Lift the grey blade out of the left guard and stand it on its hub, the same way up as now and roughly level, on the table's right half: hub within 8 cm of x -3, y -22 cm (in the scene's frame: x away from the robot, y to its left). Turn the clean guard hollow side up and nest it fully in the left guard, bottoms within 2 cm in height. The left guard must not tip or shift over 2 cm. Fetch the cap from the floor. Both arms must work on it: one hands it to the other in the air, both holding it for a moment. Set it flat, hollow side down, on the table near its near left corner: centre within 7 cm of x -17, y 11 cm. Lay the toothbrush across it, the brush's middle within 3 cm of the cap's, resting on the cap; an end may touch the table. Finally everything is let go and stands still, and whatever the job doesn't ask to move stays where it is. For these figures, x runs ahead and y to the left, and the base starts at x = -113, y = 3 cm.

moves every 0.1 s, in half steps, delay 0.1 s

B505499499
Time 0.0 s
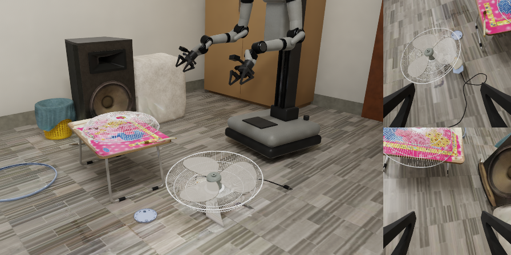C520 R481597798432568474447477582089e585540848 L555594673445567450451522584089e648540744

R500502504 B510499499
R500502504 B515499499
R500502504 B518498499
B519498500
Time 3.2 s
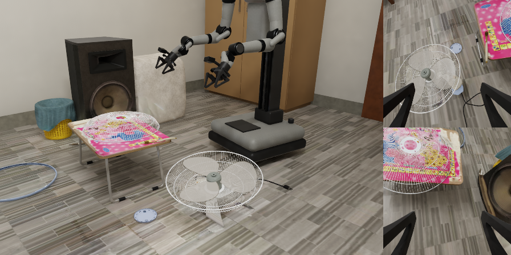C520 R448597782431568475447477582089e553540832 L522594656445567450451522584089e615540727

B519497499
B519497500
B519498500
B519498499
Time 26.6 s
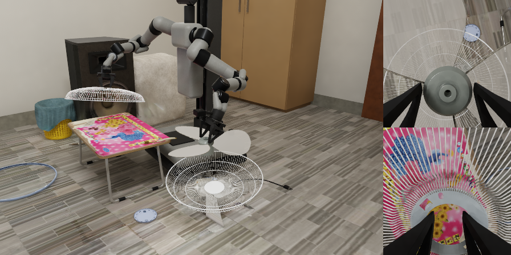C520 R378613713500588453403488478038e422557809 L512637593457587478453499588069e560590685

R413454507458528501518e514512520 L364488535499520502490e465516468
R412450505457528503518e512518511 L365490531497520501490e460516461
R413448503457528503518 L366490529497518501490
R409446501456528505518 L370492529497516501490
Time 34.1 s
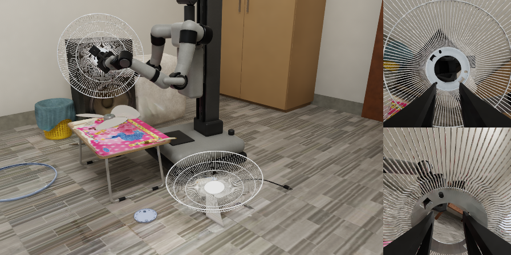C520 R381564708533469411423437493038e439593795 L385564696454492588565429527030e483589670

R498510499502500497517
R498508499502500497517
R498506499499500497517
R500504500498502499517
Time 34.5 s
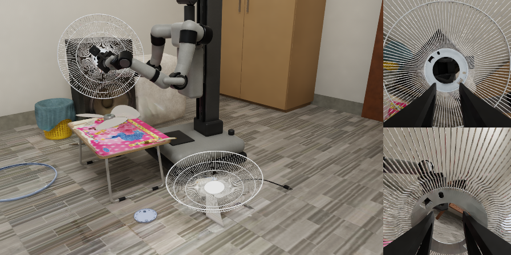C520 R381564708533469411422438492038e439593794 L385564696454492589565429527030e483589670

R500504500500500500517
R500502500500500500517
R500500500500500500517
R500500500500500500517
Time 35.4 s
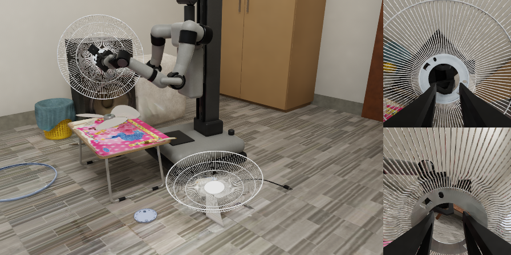C520 R381565708533469411422438493038e440594794 L381564704455491589565429526030e479589674

R500500500500500500517 L486508533e495500504
R500500500500500500517 L489508528e500500500
R500500500500500500517 L492508530
R500500500500500500517 L491510527
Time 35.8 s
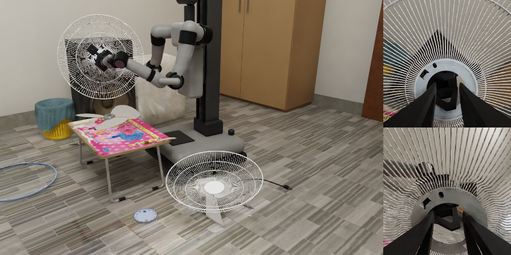C520 R381565708533469411422438493038e440594794 L379564709454491589565429526030e478589676

R500502500500500500517 L490510529
R500502500500500500517 L493506519
R500502500500500500517 L496506507
R500502500500500500517 L497506501
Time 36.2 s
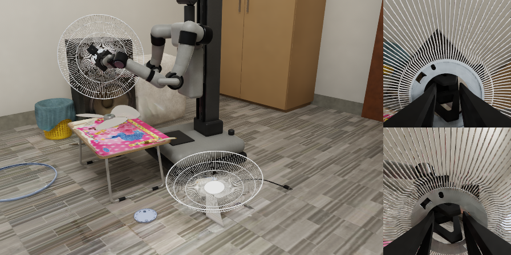C520 R381565708533469411422438493038e440594794 L378565713455491589565429526030e478590678

R500502500500500500517 L497504501
R500502500500500500517 L497504501
R500502500500500500517 L499504502
R500502500500500500517 L499504502
R500502500500500500517
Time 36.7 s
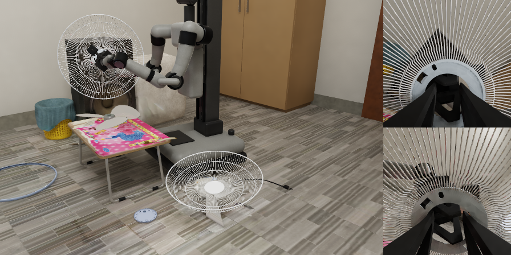C520 R381565708533469411422438493038e440594794 L377565713455491589565429526030e478590678

R499502502500500500517 L500502500500500500526
R500502500500500500517 L500502500500500500525
R500502500500500500517 L500502500500500500516
R500502500500500500517 L500502500500500500516
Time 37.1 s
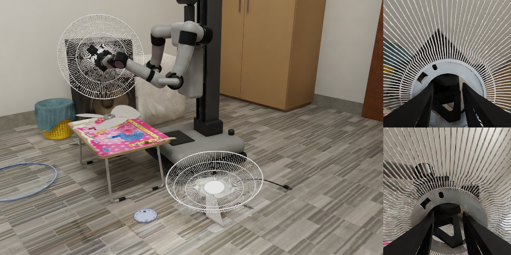C520 R381565708533469411422438493038e440594794 L377565713455491589565429526039e478590678

R500502500500500500517 L500502500500500500516
R500502500500500500517 L500502500500500500516
R500502500500500500517 L500502500500500500516
R500502500500500500517 L500502500500500500516
R500502500500500500517 L500502500500500500516
R500502500500500500496 L500502500500500500516
L500502500500500500516
L500502500500500500516
L500500500500500500516
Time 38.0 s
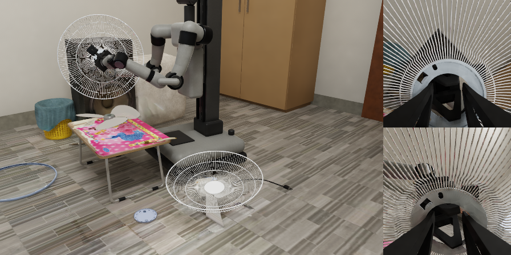C520 R381565708533469411422438493036e440594794 L377565713454491589565429526039e478590678

L500500500500500500516
L500500500500500500516
R494506519 L500500500500500500516
R489508540 L500500500500500500516
R478508563 L501500491500500500516
R475510571499504497500 L504498486500500500515
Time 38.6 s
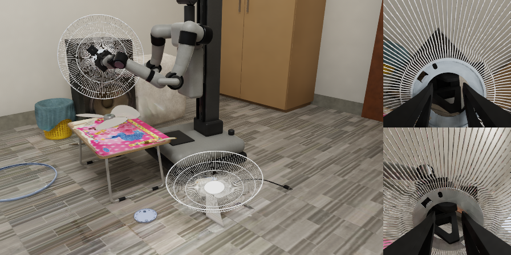C520 R380564712534468412422438493036e440593796 L377566714455491589565429526040e478590677

R463488552497506489500 L512496459500500500514
R453472533496508479500 L521488436502500501514
R434438515492512470500 L538500421498498499514
R423410507487516467500 L553520415494496494514e554498441
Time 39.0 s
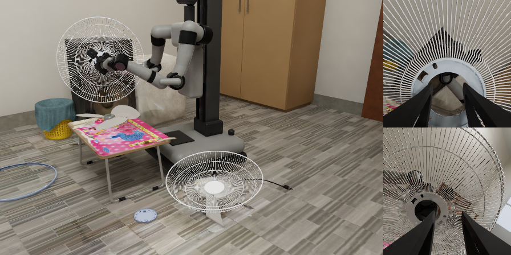C520 R371558722524461411415447500035e439591799 L379569705453494588562427528041e481590673

R423396498484514468500 L566546416491492488514e573506445
R422400499485514466500 L570572413487488483514
R418402502486516464500 L574578415488486481514
R421398501486516464500 L576578424490488481514
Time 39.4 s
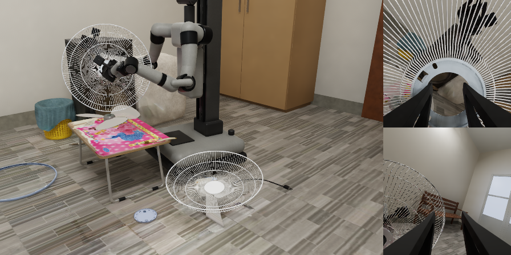C520 R352535723500445416405474517035e432585798 L393582684445508583550424541041e496591663

R421396501486516464500 L573574424489490482514
R421396501485516466500 L573568424488490484514e584486462
R423400502486516469500 L572570422488488484514e584482462
R423404502487516467500 L573572417487486483514
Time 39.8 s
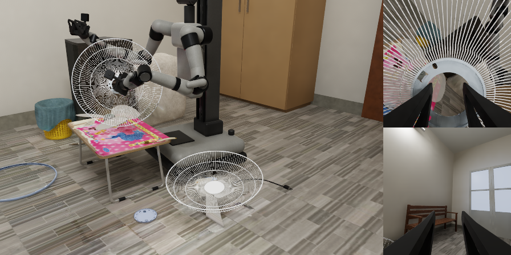C520 R338515723479440423404498528035e424578795 L406596671440520578538421549041e510591659

R433422501489512471500 L571576416485486482514
R447434500490510478500 L571572421487488483514
R466464499495506485500 L572568422488488481514
R481490494498502492500 L576570419488486481514
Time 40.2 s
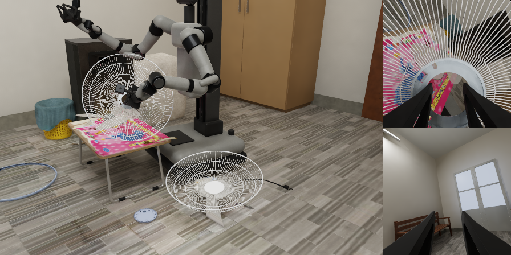C520 R326498724462439430408517536035e417569790 L420612654436536568521423560041e524588655

R489510496 L580564421488486481514
R490518497 L585562424486486480514
R494516499 L589556424484486479514
R494516499 L593554426484484479514
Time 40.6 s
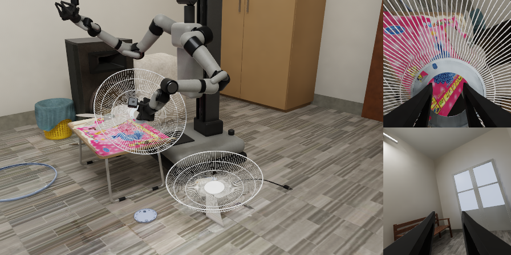C520 R325496723461439431409519536035e416567789 L439628635436554555499429570041e536584654

R494518499 L597550427483484477514
R494518499 L601548429483482474514e545482505
R495514497 L604540431483482474514
R497512498 L609536434483482474514
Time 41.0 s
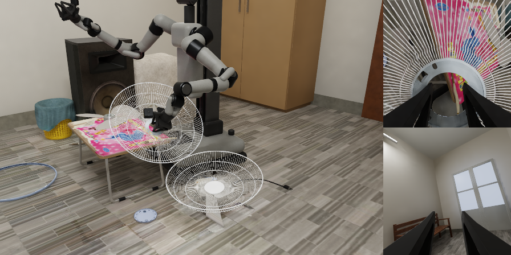C520 R324496723460439431409519536035e416567789 L460638620441571538478440577041e545581656

R498508499 L612534437482480471514
R500506500 L617532440480478470514
L617526440480478470514
L619524441480478470514
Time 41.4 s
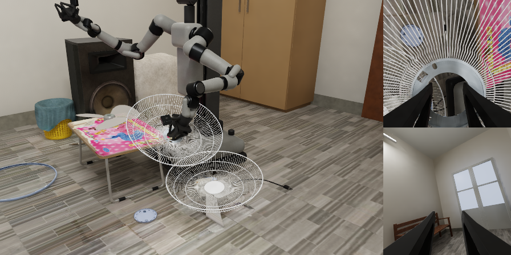C520 R324497723460440431409520536035e416568789 L480643610450584522459454579041e552580659

L618522443480480470514
L620520439480478470514
L617534445482480471514
L611546446481480473514
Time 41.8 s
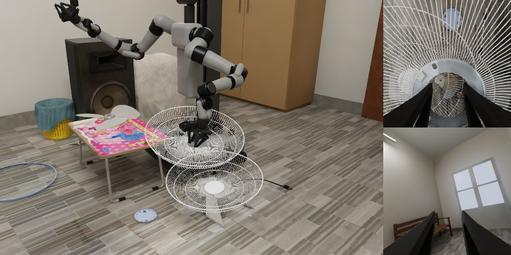C520 R324498723460440431409520536035e416568789 L504649598467594504440476576041e557580663

L588574463484484479514
L568596477490488485514
L537600496497494494514
L517584494494496499514
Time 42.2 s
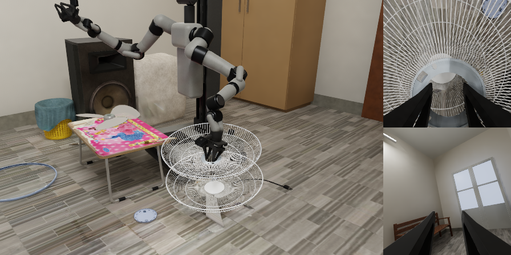C520 R324498723460440431409520536035e416568789 L522666593482598494430492571041e556583666

L499554490495500501514
L492534486495500501514
L491510483495500501514
L491498488496500502514
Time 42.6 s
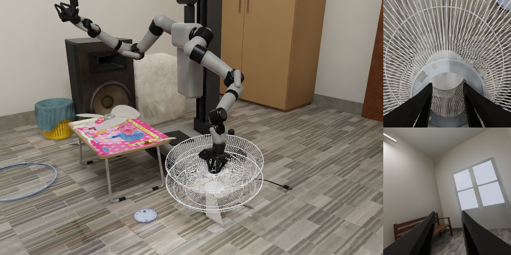C520 R324498723460440431409520536035e416568788 L525679594483598492429493570041e552586666

L493494489497502501514
L493494489497502501514
L494494490499500502514
L495492488499500502514
L496494491497500501514
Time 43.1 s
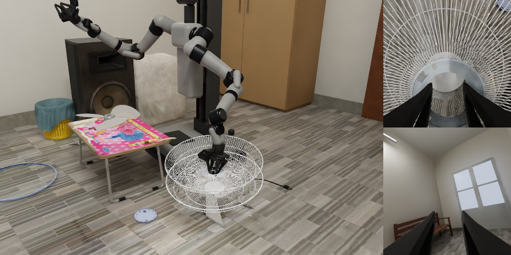C520 R324498723460440431409520536035e416568788 L524679593483598492429494570041e552586666

L497496494497500501514
L499500497499500502514
L500502500500500500514
L502502501500500500514
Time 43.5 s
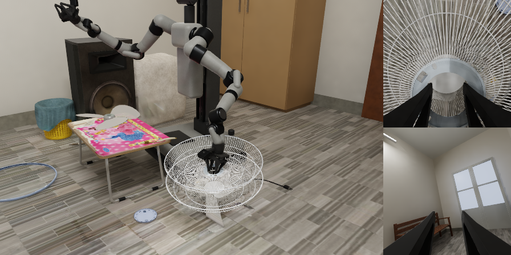C520 R324498723460440431409520536035e416568788 L524678592482598491429494570041e552586665

L502502501500500500514
L501520503500500500514
L502538504500500500514
L501554505499500502514
L499560509499500502514
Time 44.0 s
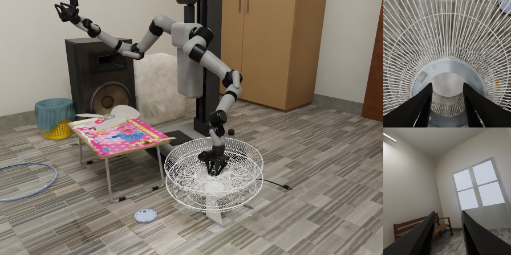C520 R324498723460440431409520536035e416568788 L524682591482598490429495571041e550587665

L498548503497500501514
L496534500497500501514
L495524497497500501514
L494520494497500501514
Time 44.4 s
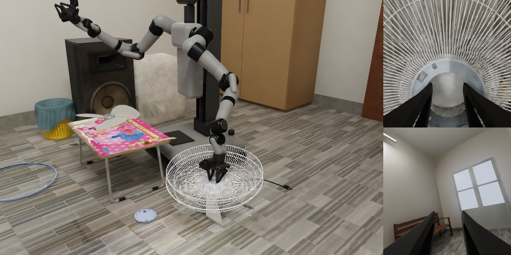C520 R324498723460440431409520536035e416568788 L525692594482598490429494570041e546590665

L496522500499500502514
L496524502500500500514
L497524505500500500514
L494524503500502500514
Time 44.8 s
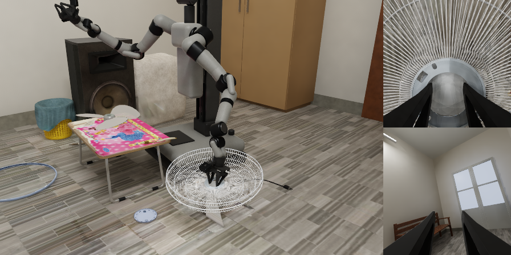C520 R324498723460440431409520536035e416568788 L525695593482598488429495570041e542590664

L494516503502502501514
L492504498501500503514
L494500499499500502514
L496502500499500502514
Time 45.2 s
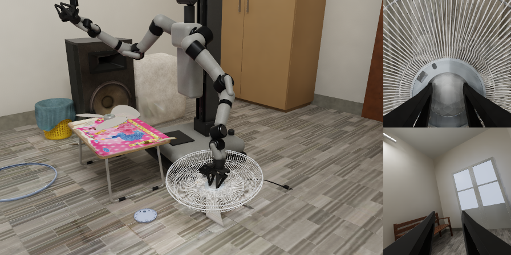C520 R324498723460440431409520536035e416568788 L525698594482598489429495570041e540591663

L496502500500500500514
L497502501502500501514
L497502501502500501514
L499502502500500500514
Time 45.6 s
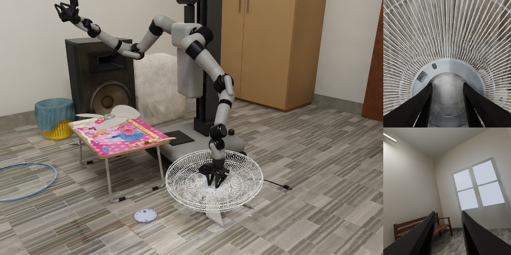C520 R324498723460440431409520536035e416568788 L525698593482598488429495570041e540591663

L501502503500500500514
L502504504501502498514
L502502501501500498514
L501500498500500500514
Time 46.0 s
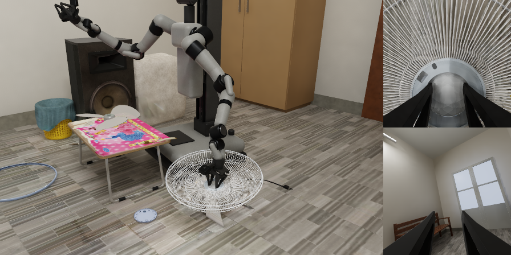C520 R324498723460440431409520536035e416568788 L525698594482598489429495570041e540591663

L499500497500500500514
L503502499500500500514
L500502500500500500514
L498500499500500500514
L500502500500500500514
L500502500500500500496
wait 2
L502504504
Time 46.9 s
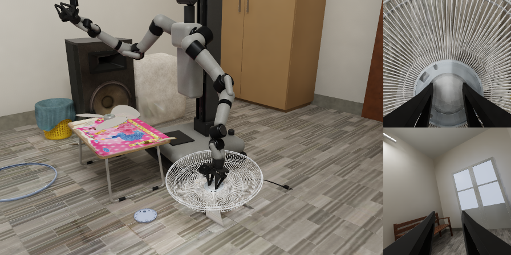C520 R324498723460440431409520536035e416568788 L524697593482598488429495570039e540591663

L504506505
L501506505
L499486502
L498464499
L501446494498502499500
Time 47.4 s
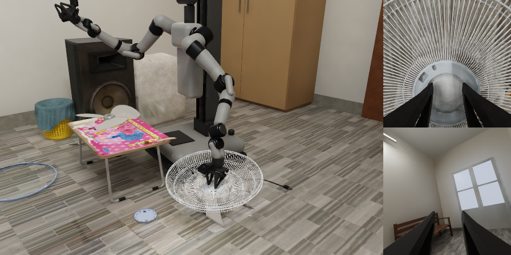C520 R324498723460440431409520536035e416568788 L523695593481597489429494571039e541590663

L507442495
L506428497500506496500
L505412496501510494500
L484394496501518494500
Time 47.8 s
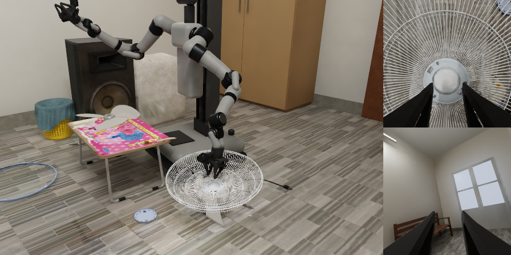C520 R324498723460440431409520536035e416568788 L523680591481598488431496573039e551587665

L464390502503522495500
L427422518503528495500
L400456530501532494500
L379484541503532495500
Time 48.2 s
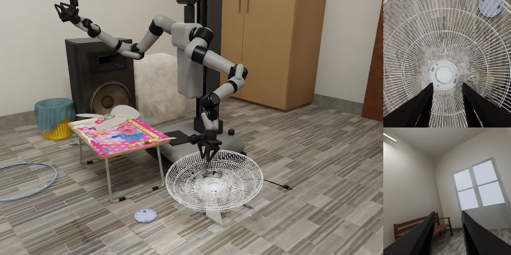C520 R324498723460440431409520536035e416568788 L513661591483598491444498583039e556579662

L376490535501530494500
L371484523498532496500
L367478518495532497500
L370482517494530494500
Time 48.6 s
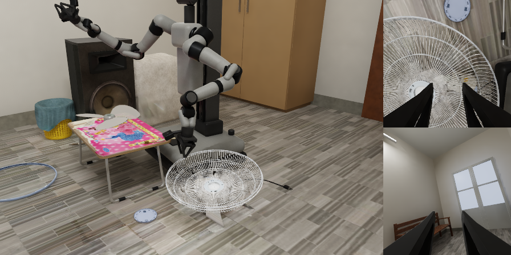C520 R324498723460440431409520536035e416568788 L488661602485599499465496593039e547577654

L367484518496530495500
L369500515496528500500
L369514515497526501500
L384532521499522502500
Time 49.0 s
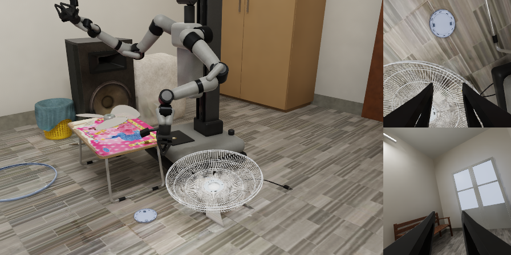C520 R324498723460440431409520536035e416568788 L464661607491600499486500599039e530574646

L400538521501516503500
L428532514502512501494
L448526514502508501494
L468510507
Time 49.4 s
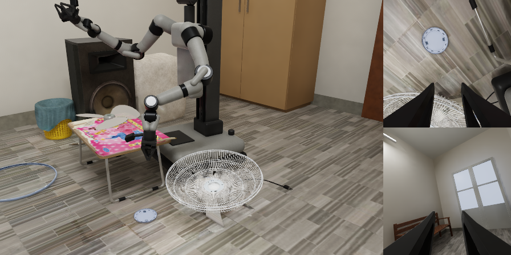C520 R324498723460440431409520536035e416568789 L448669610491600501496499600034e514577647

L485504505
L496502502
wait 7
R500516500e500514500 L499516502e500516500
R500528500e500528500 L499530502e500530500
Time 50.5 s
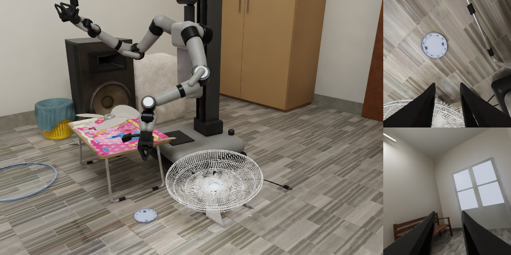C520 R324498723460440431409520536035e416568789 L445670611491600500498499600033e511578648

R498540499e498540499 L498538503e502538497
R501542498e497546501 L503544499e503546495
R501542498e496548502 L502544501e507546492
R503542499e495550501 L504544500e508550491
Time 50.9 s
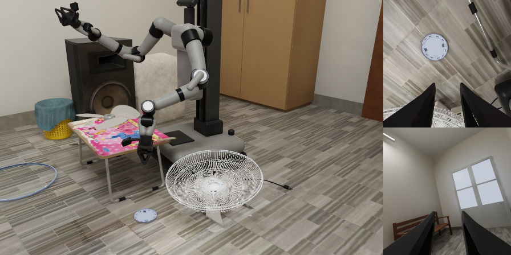C520 R324504723459440431409521536035e417573788 L444676611490600501499499600033e510583649

R503540499e495550501 L505546499e507550492
R503538499e494546503 L505542499e508546491
R503540499e494550503 L503546499e508550491
R503540499e495550501 L504546498e505550491
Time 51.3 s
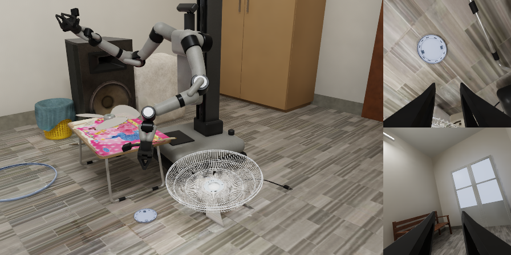C520 R324512723459440431409521536035e417580788 L444683612490599502498498600033e510590649

R503538499e495546501 L506544494e504548493
R503538499e494544503 L505542499e507546492
R503540499e494548503 L502544497e505548491
R503540499e495548501 L506546494e504548493
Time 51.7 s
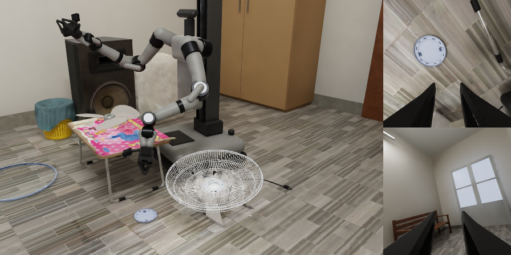C520 R324519723459440431409521536035e417588788 L444690612490599501499498600033e510597649

R501538498e495546501 L505542496e507546492
R501540498e495550501 L499542497e508550491
R503538499e495548501 L504546498e507550492
R503540499e496546502 L508546493e506546494
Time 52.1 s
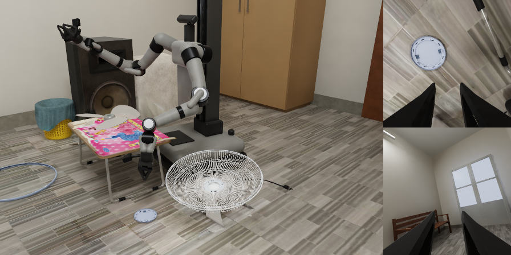C520 R324525723459440431409520536035e416595788 L444697612490599502499498600033e510604649

R503540499e496544502 L506542497e507544492
R503542499e496548502 L502542497e507548492
R501542498e494548503 L502542501e508548491
R504540498e494550503 L503546502e509550489
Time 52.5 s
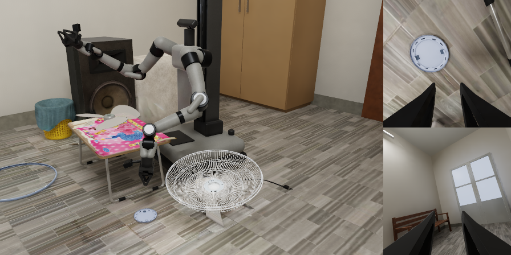C520 R323533723459440431409521536035e417601788 L444703611490600500499499600033e510611649

R503538499e494550503 L504546498e506550490
R503538499e495548501 L508546493e504548493
R503540499e497546501 L502542492e502546497
R503538499e496544502 L503540495e503544495
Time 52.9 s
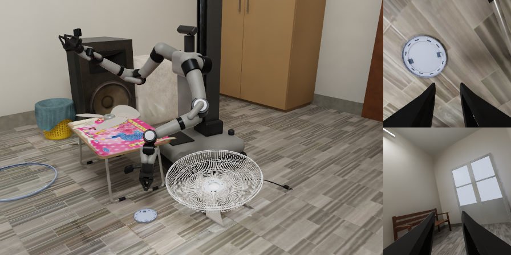C520 R324539723459440431409520536035e416609788 L445711612491600501499499600033e510618648

R501544498e496548502 L501544498e504548493
R501542498e495548501 L500542500e508548491
R503540499e494550503 L503544499e509550489
R503540499e495548501 L504546498e508550491
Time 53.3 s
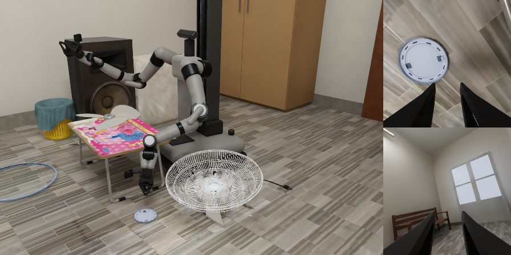C520 R324548723459440431409521536035e417616788 L444718612490599502499498600033e510625649

R503526499e495534501 L507534495e506536494
R501514498e495520501 L506518497e507522492
R503506499e494516503 L500510500e508516491
R504504498e494514503 L498506499e507514488
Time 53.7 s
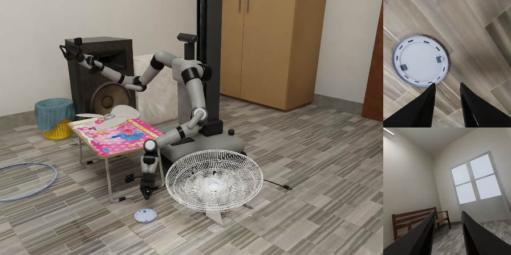C520 R324551723459440431409521536035e417620788 L445722612491600501498499600033e510630649

R504506498e495514501 L502510497e505514491
R502504501e496510502 L506508494e503510495
R503502499e496508502 L505506496e503510495
R503502499e496510502 L505508496e504510493
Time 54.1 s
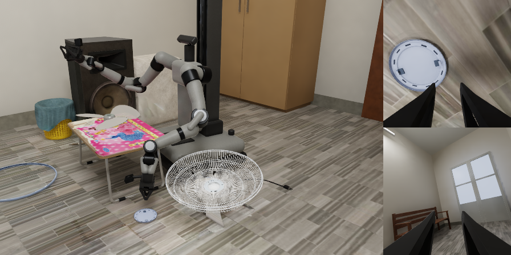C520 R324552723459440431409520536035e416621788 L444723612490599502499498600033e510631648

R500506500e495510501 L506508494e504510493
R501506498e495512501 L504508498e505512491
R501508498e495514501 L498506499e505512491
R501508498e495514501 L501508498e508514491
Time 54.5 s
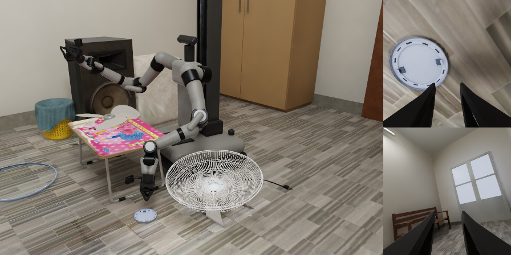C520 R324553723459440431409520536035e416622788 L445724612491600501498499600033e510632649

R501508498e494514503 L504508498e509514489
R503506499e494516503 L503510499e509514489
R504504500e494514503 L505512496e507516492
R502504501e496510502 L504508493e503512495
